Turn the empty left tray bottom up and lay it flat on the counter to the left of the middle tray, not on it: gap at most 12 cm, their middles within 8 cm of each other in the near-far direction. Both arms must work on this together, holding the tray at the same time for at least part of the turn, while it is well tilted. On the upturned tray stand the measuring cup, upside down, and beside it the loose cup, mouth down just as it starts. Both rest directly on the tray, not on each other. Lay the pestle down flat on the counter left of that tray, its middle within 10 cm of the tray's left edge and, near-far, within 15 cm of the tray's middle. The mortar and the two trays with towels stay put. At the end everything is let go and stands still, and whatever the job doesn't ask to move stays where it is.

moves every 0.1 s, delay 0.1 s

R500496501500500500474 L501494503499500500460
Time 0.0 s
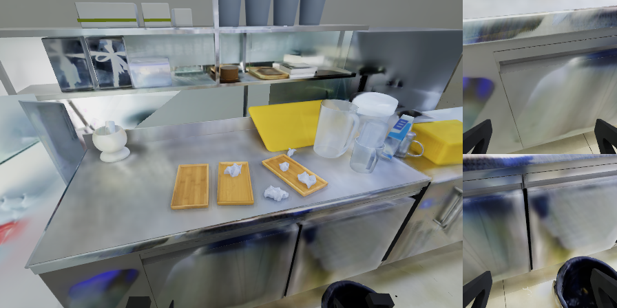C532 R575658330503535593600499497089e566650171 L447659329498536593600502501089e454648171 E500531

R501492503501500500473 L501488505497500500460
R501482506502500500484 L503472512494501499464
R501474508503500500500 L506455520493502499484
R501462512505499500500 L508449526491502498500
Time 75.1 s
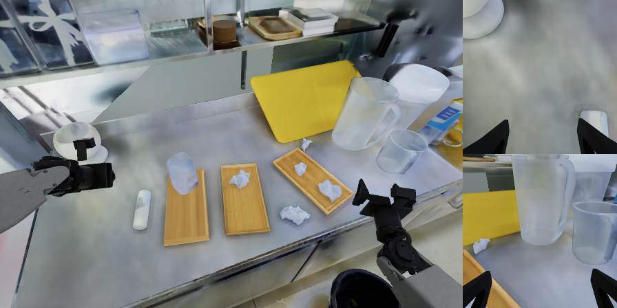C547 R608641348522500598598501478089e627637191 L403640352493581558599499513059e359570227 E496547

R531507503500501500500
R541508503500503500500
R528507501
R526506502
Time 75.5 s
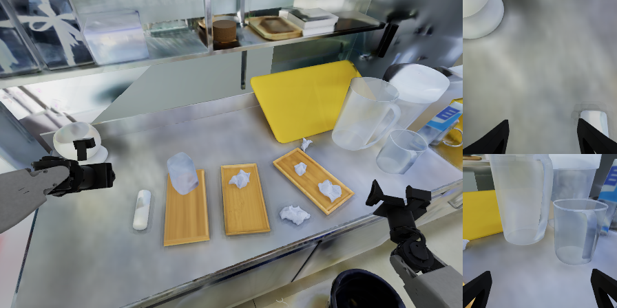C547 R620644349525499597597501475089e628636190 L403640352493581558599499513059e359570227 E496547

R530507504
R537507504
R529505503
R520507504
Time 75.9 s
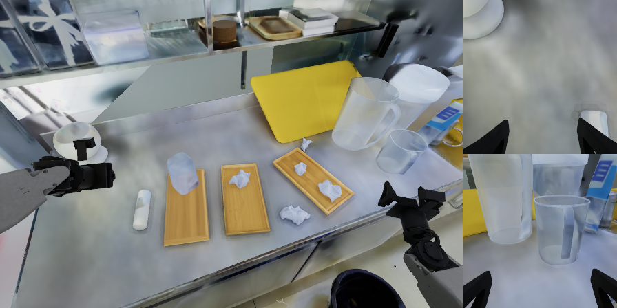C547 R631647350525499597597501475089e631634190 L403640352493581558599499513059e359570227 E496547

R516508505
R517508506
R515504506e497502505
R512500507e497502505
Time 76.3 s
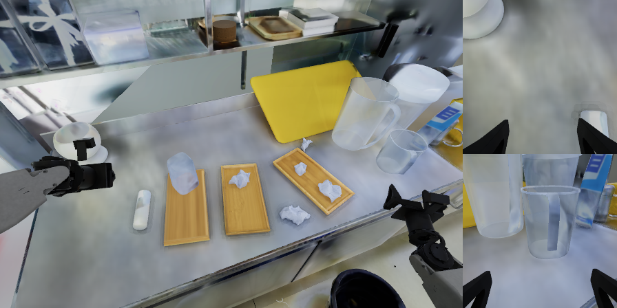C547 R637652351524501597597500476089e632634191 L403640352493581558599499513059e359570227 E496547

R510499505
R506502505
R504502505
R504502506
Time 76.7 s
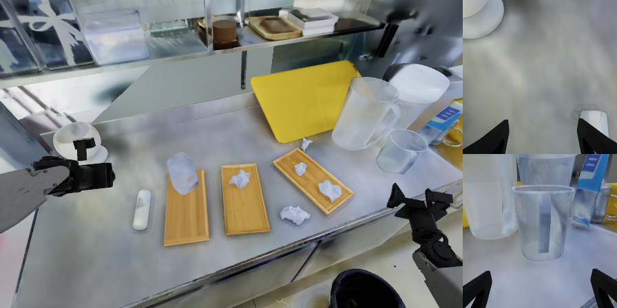C547 R641653352525500597597500475089e632634192 L403640352493581558599499513059e359570227 E496547

R503502506
R503501504
R501499503
R500497502
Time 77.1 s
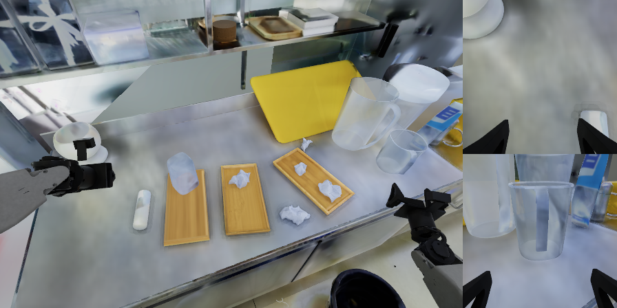C547 R642655354525500597597500475089e631635194 L403640352493581558599499513059e359570227 E496547

R500497502
R500497501
R500498501
R500498501
R500498501
R500498500
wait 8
R500498500
R500498500
R500498500
R500498500
R500498500
hold
R500498500
hold
hold
R501499505500500500460
R502500508500500500460
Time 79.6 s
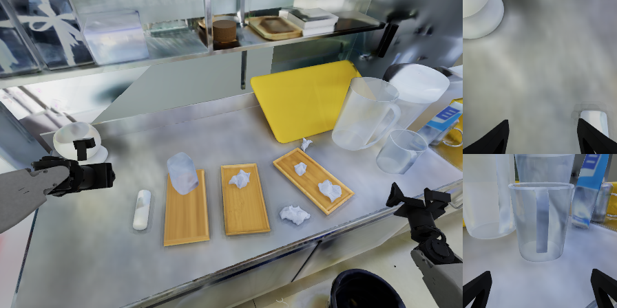C547 R642655354525500597597500475083e631635195 L403640352493581558599499513059e359570227 E496547

R505501518500499500472
R507501525500499499493
R508500528
R507497525
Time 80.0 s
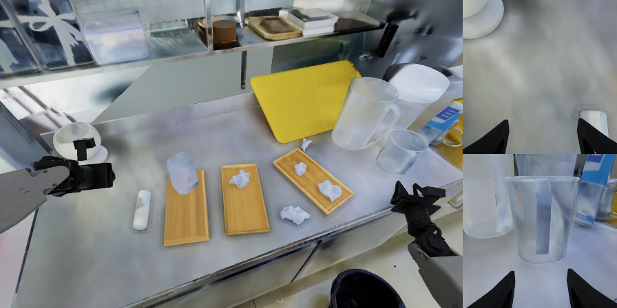C547 R643657360524500597597500476047e631636200 L403640352493581558599499513059e359570227 E496547

R506496521
R504498514
R503498511
R502498510
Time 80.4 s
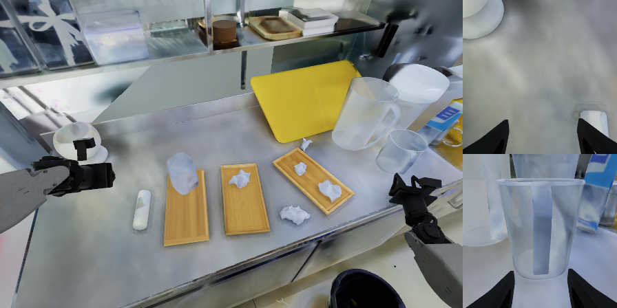C547 R645657367524500597597500476048e630637207 L403640352493581558599499513059e359570227 E496547

R502498510
R502497510500499500500
R502498508
R502499507
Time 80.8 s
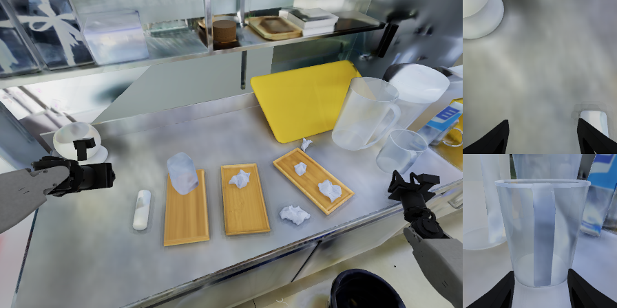C547 R646657371523499597597500477048e630638211 L403640352493581558599499513059e359570227 E496547

R502498507
R501498506
R501497503
R501498501
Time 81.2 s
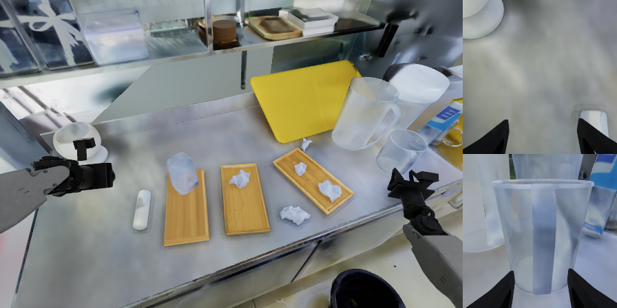C547 R646657373523499597597500477048e630638212 L403640352493581558599499513059e359570227 E496547

hold
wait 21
R500498500500500500460
R500499500500500500460
R500498500500500500466
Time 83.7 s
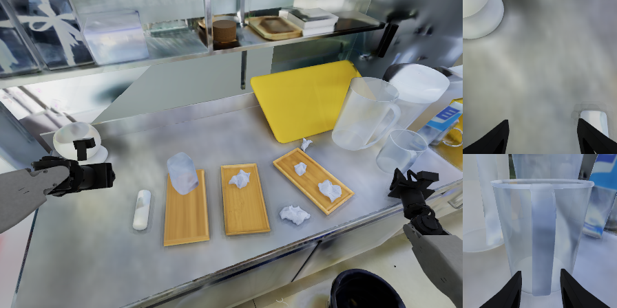C547 R647657373523499597597500477025e630638213 L403640352493581558599499513059e359570227 E496547

R500498500500500500485
R500499500500500500485
R500499500500500500485
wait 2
R500496500
R500493499
R500482494499500499490
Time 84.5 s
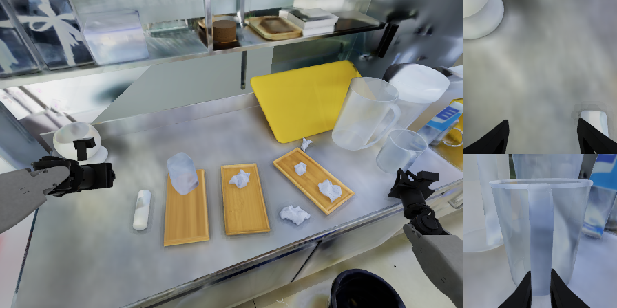C547 R647657373523500597597500477016e630637212 L403640352493581558599499513059e359570227 E496547

R500472490499499497490
R500457481500497492490
R500450474500496488490
R498451470499494484490
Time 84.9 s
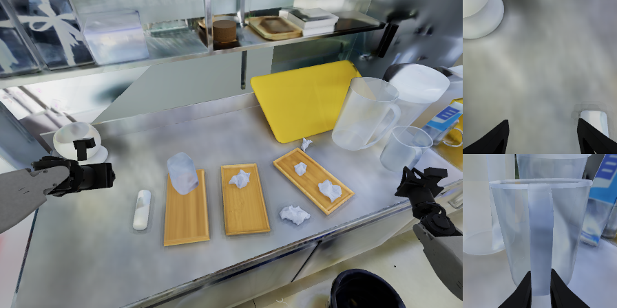C547 R646647368520501598598494480016e635633207 L403640352493581558599499513059e359570227 E496547

R496470479499495488490
R495475479498495488490
R495479484499497491490e511485484
R486475482499496487490e513481483
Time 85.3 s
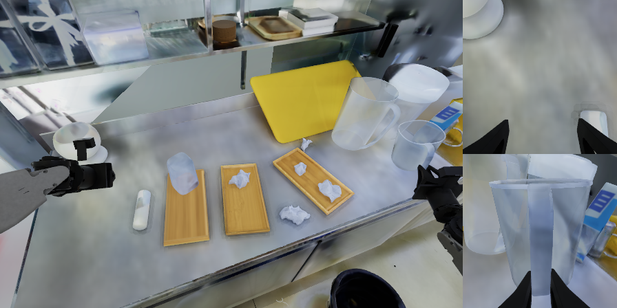C547 R645636360514501599596477487016e645623198 L403640352493581558599499513059e359570227 E496547

R478475483499495483490
R465480486500493481490
R464488490501495481490
R473493495501497488490
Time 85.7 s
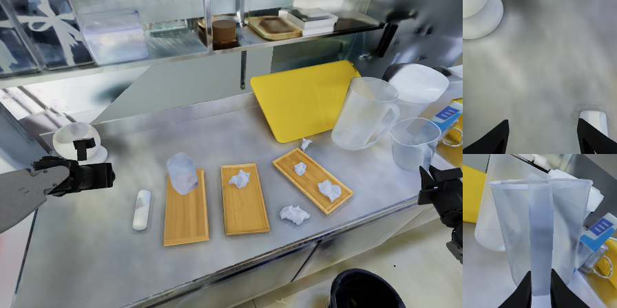C547 R636629354508501600589455493016e651616193 L403640352493581558599499513059e359570227 E496547

R471492496501496488490
R469490496501496485490
R472490497502496488490
R470489496502496488490e504495505
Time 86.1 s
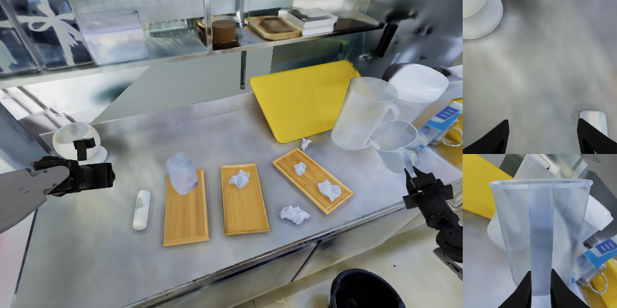C547 R624630352503501600580439498016e653613195 L403640352493581558599499513059e359570227 E496547

R469490496502496484490
R471489497502496488490
R471487498502496488490
R469486498503497485490
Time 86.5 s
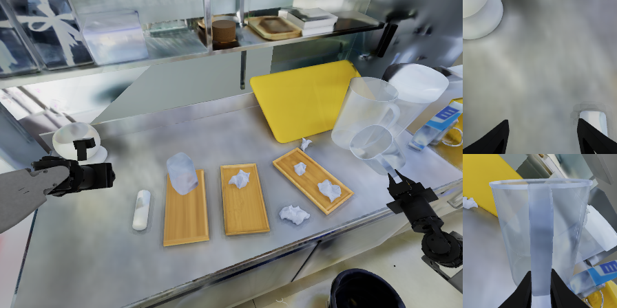C547 R613630350498502600567426503016e655611197 L403640352493581558599499513059e359570227 E496547

R471487498502496488490
R471486498502496488490
R469486499503496484490
R471486499503496488490
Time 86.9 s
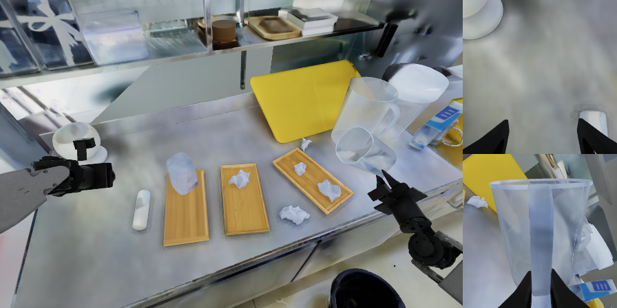C547 R602630349494503600551414506016e658608201 L403640352493581558599499513059e359570227 E496547

R471485499503496488490
R469485498503496485490
R471487498503495488490
R472484499504495489490e499501512
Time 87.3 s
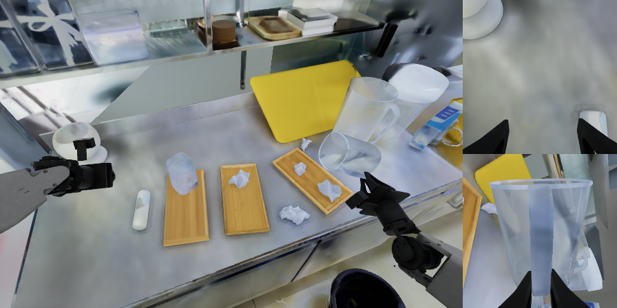C547 R590630347489505599534406509016e659607207 L403640352493581558599499513059e359570227 E496547

R469485498506495485490e498502514
R472488497505496489490
R471487497505495490490
R469486498506494486490
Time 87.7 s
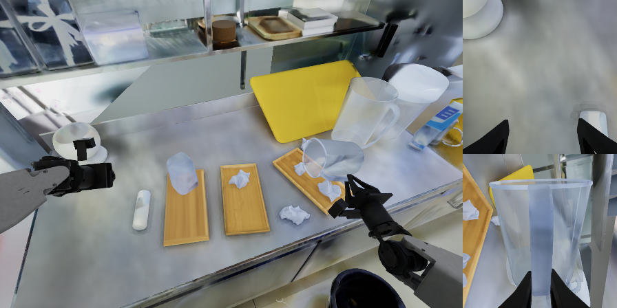C547 R579629345483505598517402508016e659608211 L403640352493581558599499513059e359570227 E496547

R472486498505494490490
R473484499506495490490
R469486498507495486490
R471487497505495489490
